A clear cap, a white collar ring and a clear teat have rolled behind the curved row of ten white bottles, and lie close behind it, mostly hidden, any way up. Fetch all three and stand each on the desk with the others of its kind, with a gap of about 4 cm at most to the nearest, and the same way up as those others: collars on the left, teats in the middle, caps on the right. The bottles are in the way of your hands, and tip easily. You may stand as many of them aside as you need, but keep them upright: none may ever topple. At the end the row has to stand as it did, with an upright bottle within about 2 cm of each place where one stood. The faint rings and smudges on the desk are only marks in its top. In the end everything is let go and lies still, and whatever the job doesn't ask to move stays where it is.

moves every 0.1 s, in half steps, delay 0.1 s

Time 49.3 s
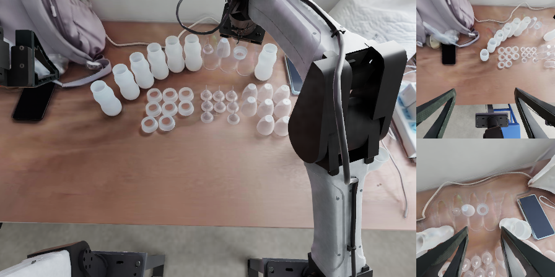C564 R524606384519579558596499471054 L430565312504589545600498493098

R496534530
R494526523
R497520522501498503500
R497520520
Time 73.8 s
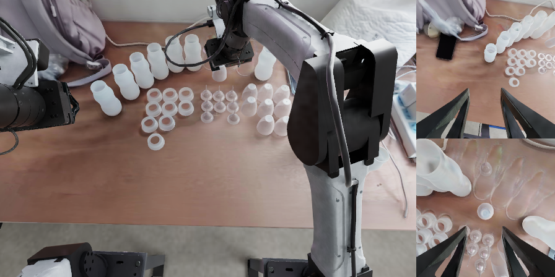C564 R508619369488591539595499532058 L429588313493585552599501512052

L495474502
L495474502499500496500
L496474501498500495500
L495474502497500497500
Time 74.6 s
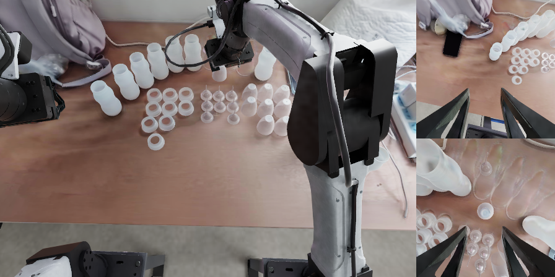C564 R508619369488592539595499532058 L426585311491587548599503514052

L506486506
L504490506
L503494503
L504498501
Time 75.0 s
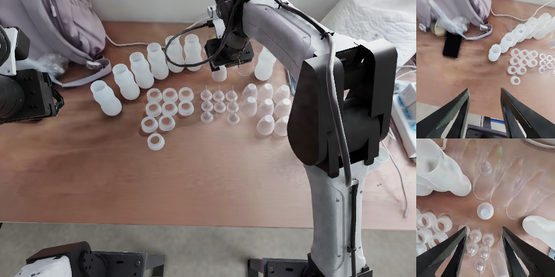C564 R508619369488592539595499532058 L426584312492587549599502514052

hold
hold
hold
R495526513
R491552526501498498500
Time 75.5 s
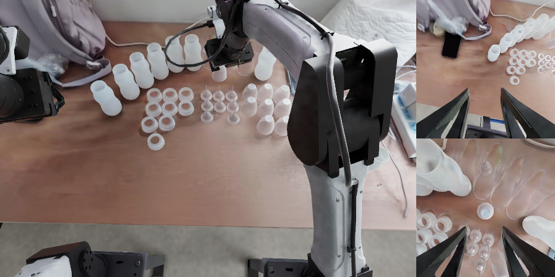C564 R508619369488591539595499532058 L427583312493587549599501513052

R489570532
R491592533496498499500
R491590531
R492574529
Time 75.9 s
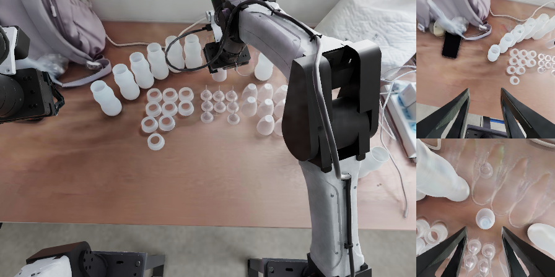C564 R507625373488591540595499532058 L427583312493587549599501513052

R491552526500500500500
R491538525
R495532520
R496528518
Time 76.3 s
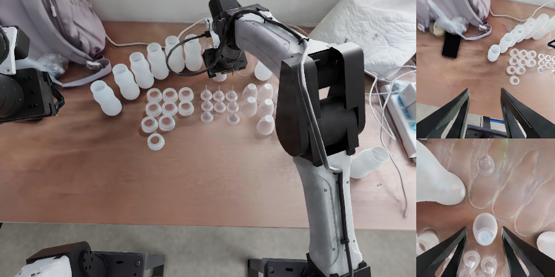C564 R507631375488591540595499532058 L427583312493587549599501513052

R496528511
R498526506
R499528504
R499530502
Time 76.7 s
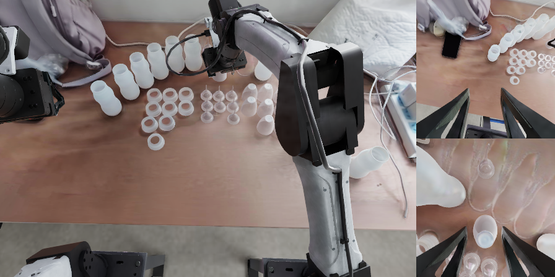C564 R506630376487590541595499532058 L427583312493587549599501513052

R500530500495498496464
R501530498495498496464
R500530500496500499481
R502530501496500499483
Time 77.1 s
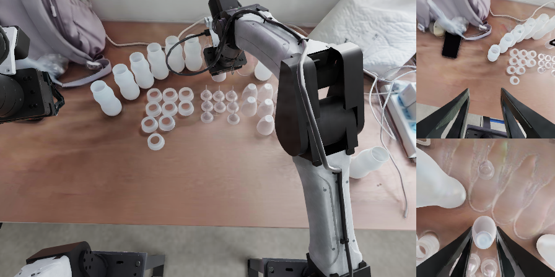C564 R506630376487590541595499532039 L427583312493587549599501513052

R503530499494500498483
R501528498494500498483
R500528500
R501528498
R502526494
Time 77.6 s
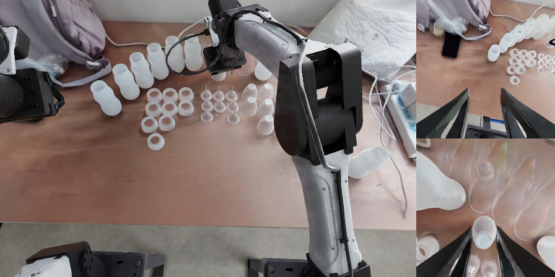C564 R506630377487590542595499532039 L427583312493587549599501513052

R503526492
R507502481494500498490
R511478468492500497490
R515450457494500498490
R518422449
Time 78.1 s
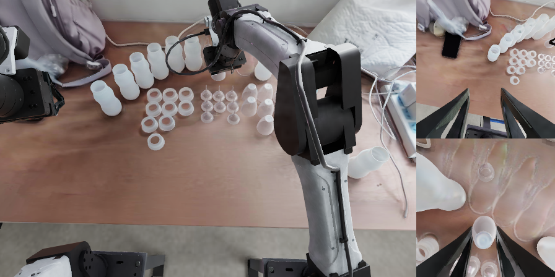C564 R507630375488591540595499532039 L427583312493587549599501513052

R522400444
R522378448506500502490
R537356443511504504490
R550344437515506505490
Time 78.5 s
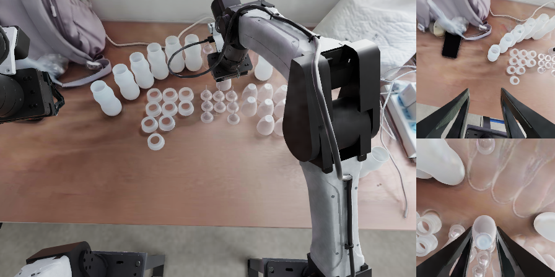C564 R510627365491594531595499532039 L427583312493587549599501513052

R542370458518506504490
R542390460518506504490
R542412447513504505490
R547416438514504503490
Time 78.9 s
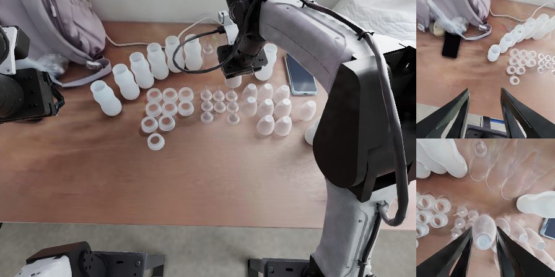C564 R516615356491594533595499530039 L427583312493587549599501513052

R550410437518504504490
R550412435520504505490
R550424431518504504490
R548446430516504503490
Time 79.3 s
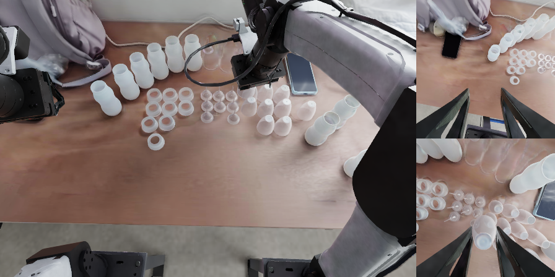C564 R524609343492594534596498528039 L427583312493587549599501513052

R546464429513504505490
R547474427511504504490
R533470448511502504490
R527478452513502505490
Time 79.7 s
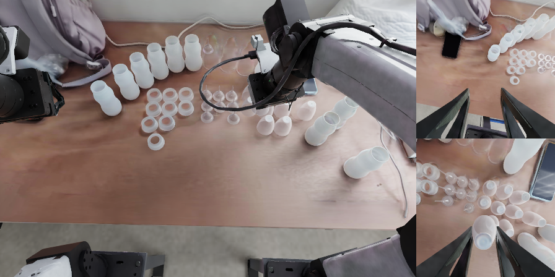C564 R531611332494594533597498525039 L427583312493587549599501513052

R528490450515502505490
R536502434513502507490
R524488455513502507490
R523492459513500507490
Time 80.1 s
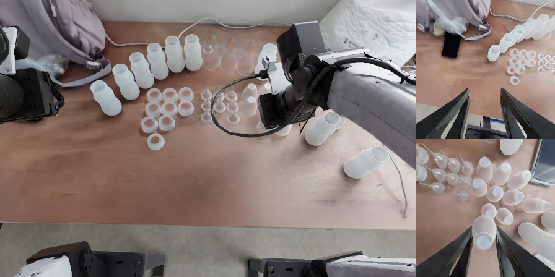C564 R537616322494594533597498523039 L427583312493587549599501513052

R525502458515500505490
R532512444513502505490
R523520457509502503490
R515522476509500503490
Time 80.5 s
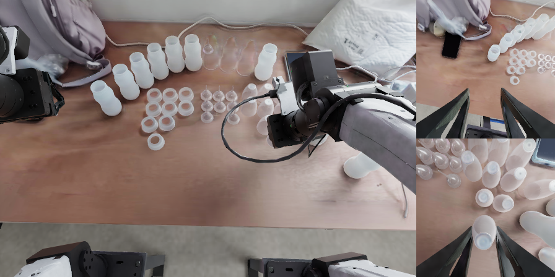C564 R541622315494594535598498521039 L427583312493587549599501513052

R509522486507500505490
R508518488505500504490
R505506493505500504490
R499506502508498503490
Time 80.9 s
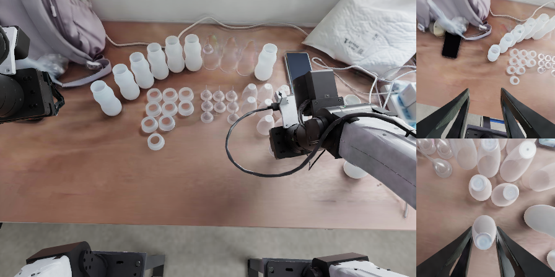C564 R542628312494594534598498521039 L427583312493587549599501513052

R497502509509498503490
R496502511509498503490
R497502509510498501490
R497500509510498501490
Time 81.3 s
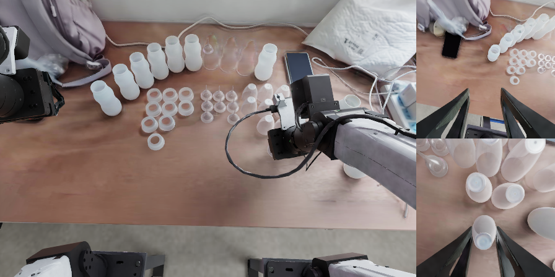C564 R542630315494593536598498521039 L427583312493587549599501513052

R496504505508498501490
R497508503508500503490
R499508497
R500508489
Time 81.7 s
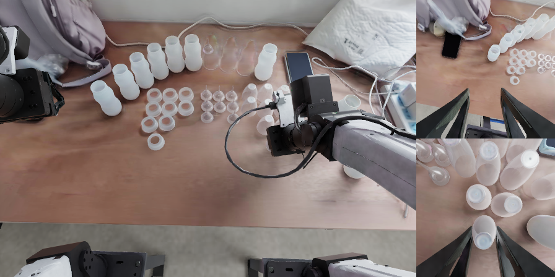C564 R542630317493591541598498521039 L427583312493587549599501513052

R498508487
R500508487
R501508485
R501508485
R501508485
R501508485
R499508485
R498508487
R501508485
R501508485
R501508485
R501508485
R499502491
R498494495
R498494495
R499494496
R499500491500500500514
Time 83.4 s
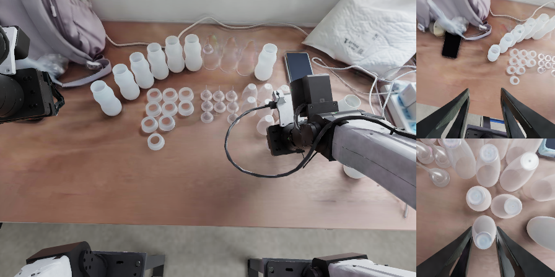C564 R542630318493591541598498521039 L427583312493587549599501513052

R500504487498500499514
R500502487498500499512
R498492493
R498448506512498502500
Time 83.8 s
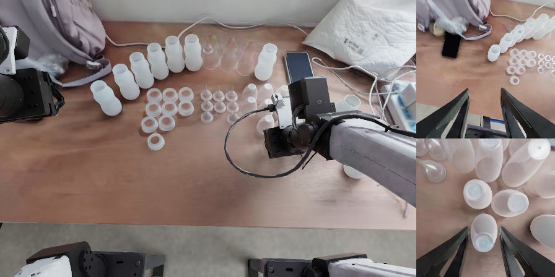C564 R542633317494592538598498521052 L427583312493587549599501513052

R497408514518498502500
R487386531521494507494
R478370558526490509494
R468390574523486512500
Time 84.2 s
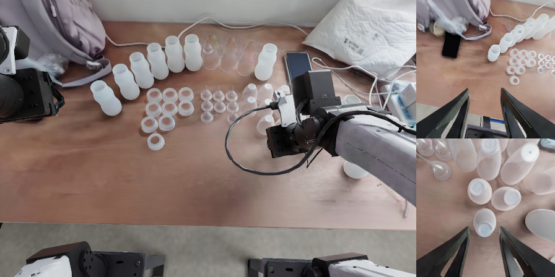C564 R541625317493593537598499522048 L427583312493587549599501513052

R461410580523484512500
R457428587521482514500
R468446556516484510500
R463444557518484510500
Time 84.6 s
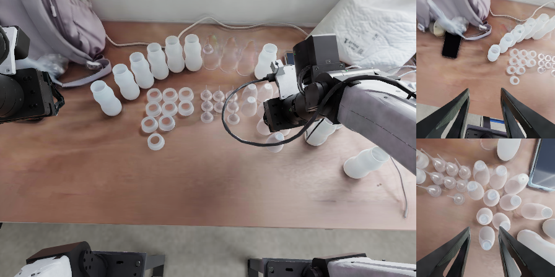C564 R538618328487590541596501527048 L427583312493587549599501513052

R460438566519482511500
R452432583521480512500
R458436566519482511500
R456438565521482512500
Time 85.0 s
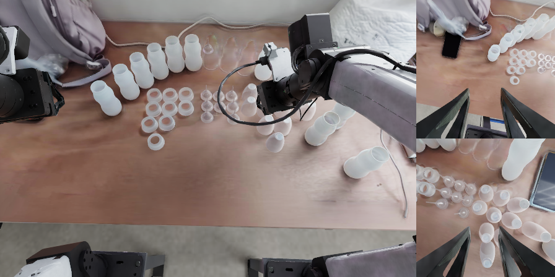C564 R533615339481588543594504534048 L427583312493587549599501513052

R453438573522480510500
R448436583524478510500
R455438567522482510500
R455438567523482512500
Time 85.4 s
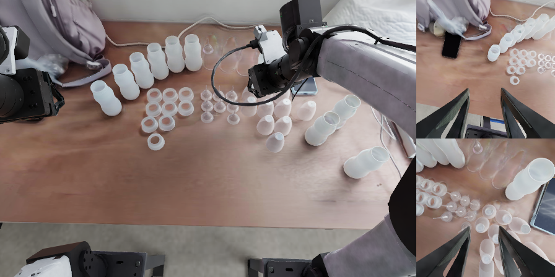C564 R528613350475586545591505541048 L427583312493587549599501513052

R453436575525480513500
R447436585527478514500
R454440564522480510500
R452440564524480510500
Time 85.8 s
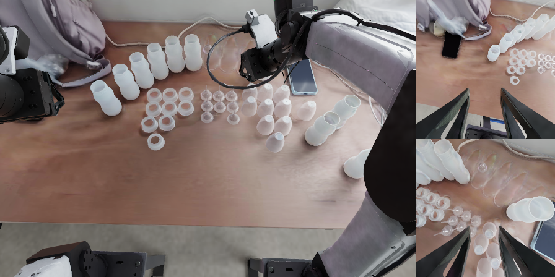C564 R523611361469582549588506547048 L427583312493587549599501513052

R450438571526478511500
R444440580528476512500
R451444561524480510500
R450446559524478510500
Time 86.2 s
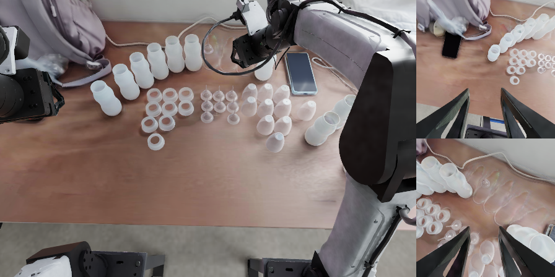C564 R518611372463577551584505554048 L427583312493587549599501513052

R445444567528478512500
R439446578530474512500
R449450554524478510500
R448456552524478510500
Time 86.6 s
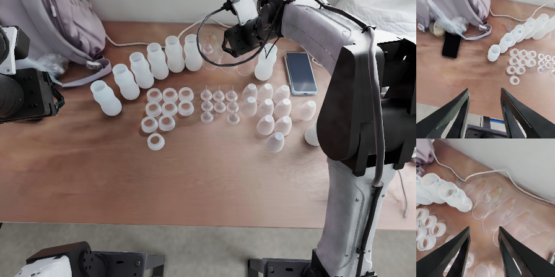C564 R513611382456573553580504560048 L427583312493587549599501513052

R443456559528476512500
R439460565530474512500
R448462545524478510500
R462470531518484508500
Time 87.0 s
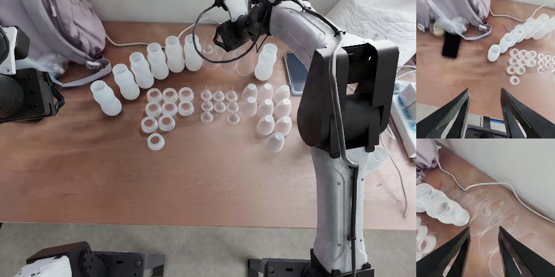C564 R506616392449567554573502568048 L427583312493587549599501513052

R472468524517490506500
R477466524517492506500
R479468518515494505500
R480466516515494505500
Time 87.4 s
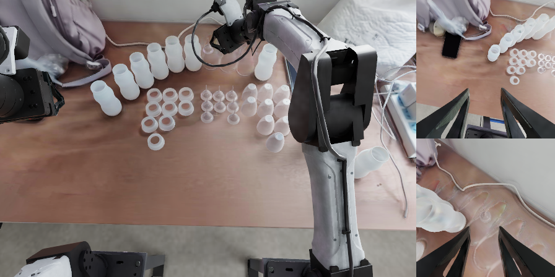C564 R505620394447565554572501569048 L427583312493587549599501513052

R480462514513494505500
R481460512513496505500
R478460514513496505500
R481460512511496504500
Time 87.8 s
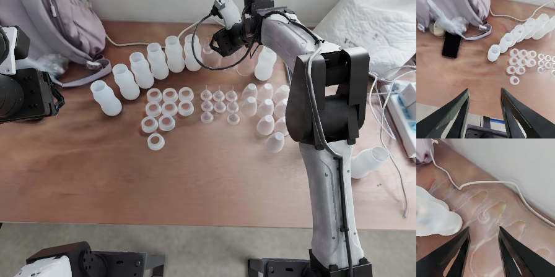C564 R504623396447564555572500569048 L427583312493587549599501513052

R481464512511496504500
R483458511511496504500
R483450511511496504500
R483442511513496505500
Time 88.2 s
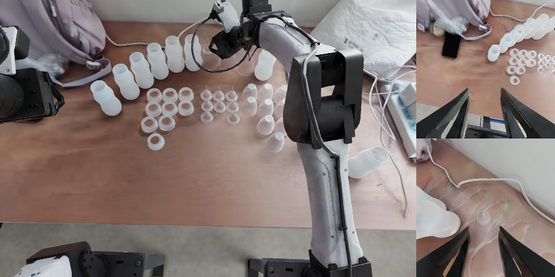C564 R504626396447565554572500569048 L427583312493587549599501513052

R484440509513496505500
R485442507511496504500
R485442507511496504500
R485446505511496504500
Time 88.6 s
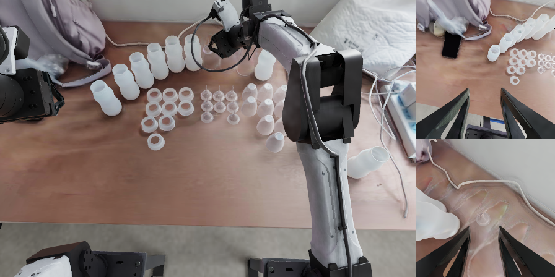C564 R503623397447564556572499570048 L427583312493587549599501513052

R491460501508498503500
R496466501506498502500
R499466502506498502500
R499466502506500502500
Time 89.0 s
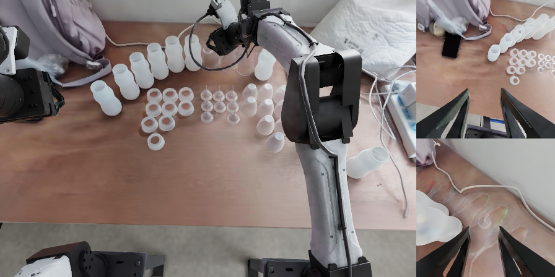C564 R502623397446563555571499570047 L427583312493587549599501513052

R501468503506500502500
R501472503
R501482503
hold
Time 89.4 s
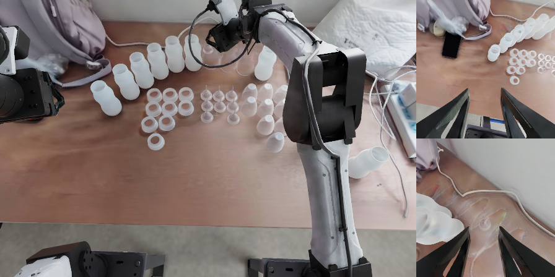C564 R502618397445561557571498571047 L427583312493587549599501513052

R502506501
R502506501
R502506501
R502506501
R502506501
R502506501
R502506501
R502506501
R502506501
R497536503496500499500
R492566506494502500500
R492574506492502499500
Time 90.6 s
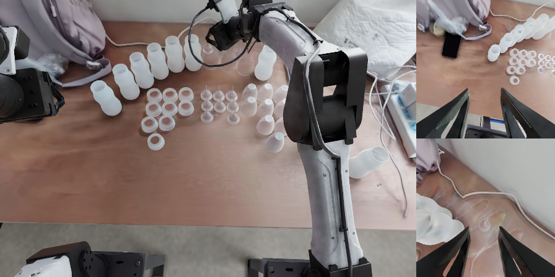C564 R502617398444559558571497571047 L427583312493587549599501513052

R488598504490502499500
R483614507488502498500
R483608507490502499500
R483602505490502499500
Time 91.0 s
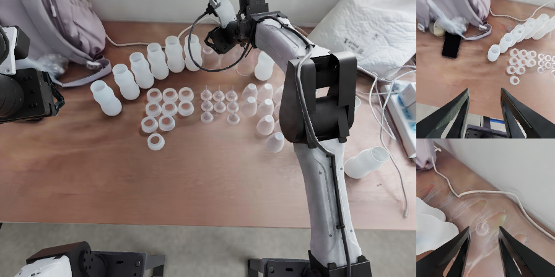C564 R500626400444559558571497571047 L427583312493587549599501513052

R486580504491502497500
R490564503492502497500
R494554500492502497500
R496552494492502497500
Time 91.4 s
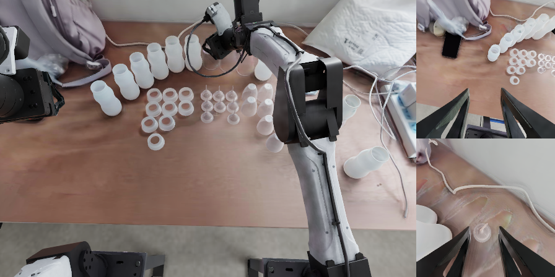C564 R499629402444559558570497571047 L427583312493587549599501513052

R496548494492502497500
R496542494492502497500
R496544492491502497500
R496544492491502497500
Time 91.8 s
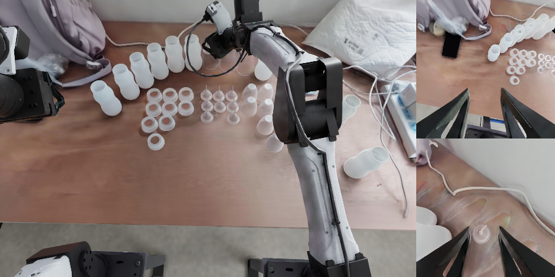C564 R499629402444558559570496571047 L427583312493587549599501513052

R496544492492502497462
R496544492492502497462
R496546492491502497481
R496546492491502497500
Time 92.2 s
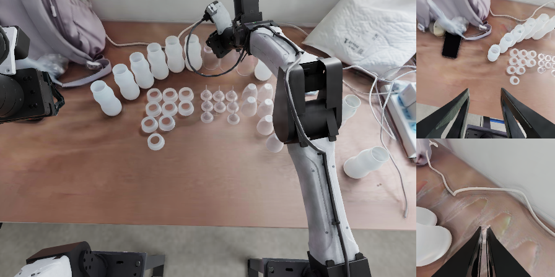C564 R498629402444558559570496571009 L427583312493587549599501513052

R498540493492502497500
R499540491492502497500
R499538491492500497500
R499538491492500497500
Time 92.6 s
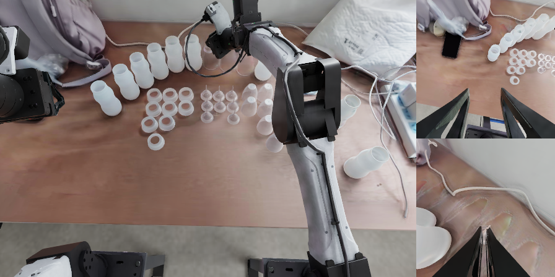C564 R498629402444558559571496571009 L427583312493587549599501513052

R499536491492500497500
R499534491492500497500
R514506484492500499500
R529480476492500499500
R536452464492500497500
R542420458494500498500
R537400447498502499500
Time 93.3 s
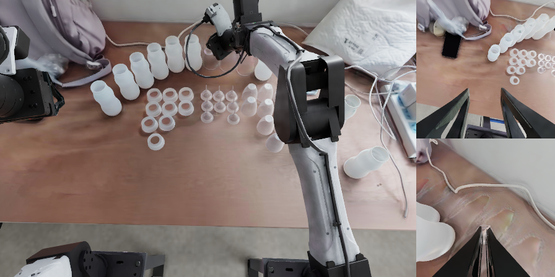C564 R499629398445562555571500571009 L427583312493587549599501513052

R538378441506504500500
R529378434510504501500
R521378435515504501500
R510380434516502502500
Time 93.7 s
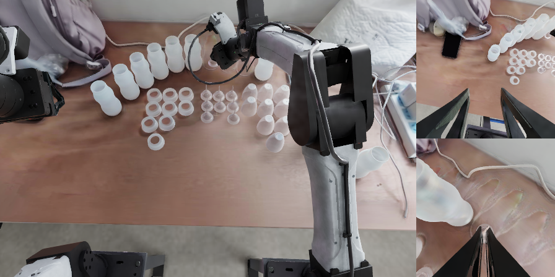C564 R503628384447568551572503570009 L427583312493587549599501513052

R507388450518502504500
R502394446520502505500
R503400437519502507500
R505404425519504507500
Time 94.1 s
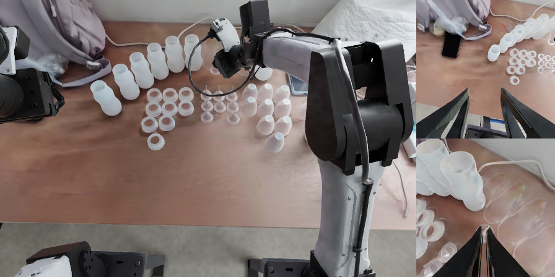C564 R503625373449569551572503569009 L427583312493587549599501513052

R505402444519504507500
R505404444519504507500
R507408439521504507500
R507412424519504507500
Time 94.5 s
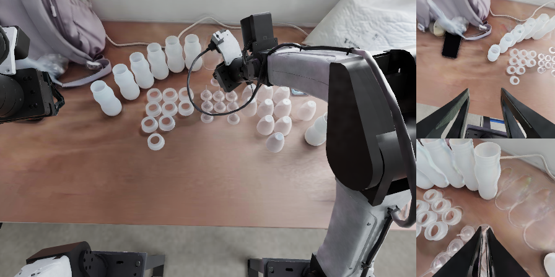C564 R503623362449568552573502568009 L427583312493587549599501513052

R507414445519502507500
R506416447519502507500
R506424441519504507500
R506428424519504507500
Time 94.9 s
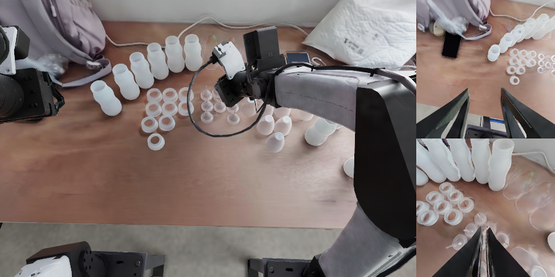C564 R504621348450568554574501567009 L427583312493587549599501513052

R504426446519504507500
R506432447519504507500
R508440441517504506500
R507448424514504507500
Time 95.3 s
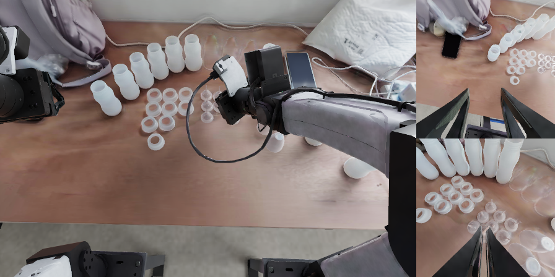C564 R504620338451567555575500566009 L427583312493587549599501513052

R505444449516504508500
R506458453516506508500
R507476450514506507500
R508480454513506507500
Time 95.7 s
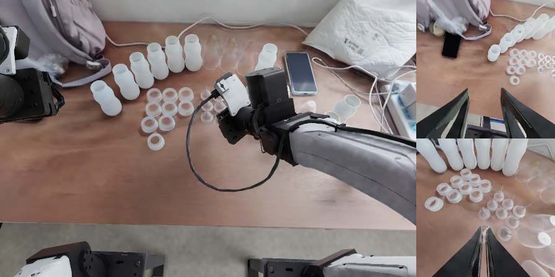C564 R505620327452567556576500565009 L427583312493587549599501513052

R506494477511504506500
R505502498511504506500
R504514499507502505500
R504522495
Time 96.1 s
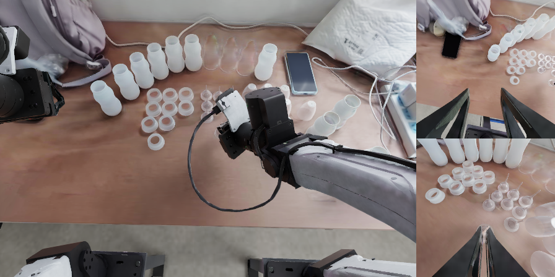C564 R506627322453567557577500564009 L427583312493587549599501513052

R503510497506502502500
R497494508509500505500
R496496511509500505500
R496500511509500505500
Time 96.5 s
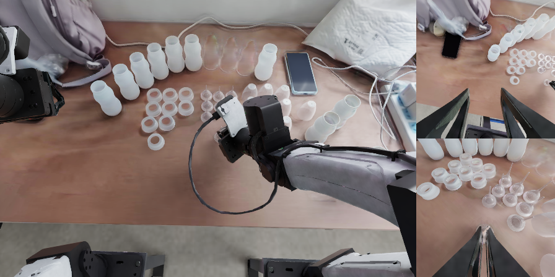C564 R505630323452565559577499564009 L427583312493587549599501513052

R497504509505500504500
R498508506503500503500
R499510504
R501514504502500501500
